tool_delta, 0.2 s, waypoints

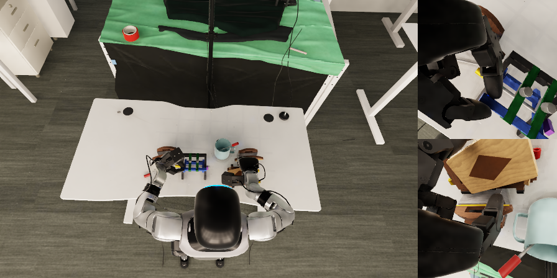R 178 1070 430, 0 100 1, -23 -1 97, 70, tips -1 40 133, -4 124 128, -44 44 62. L -98 1033 432, 65 72 -24, 1 -32 -95, 12, tips 18 -71 128, 17 -87 130, -33 -36 59. Camera 1129, 2 87 50, 100 -2 0

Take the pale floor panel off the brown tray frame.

R503497511501501500506t500501500i500499500 L500500500500500500488t500500500i500499500
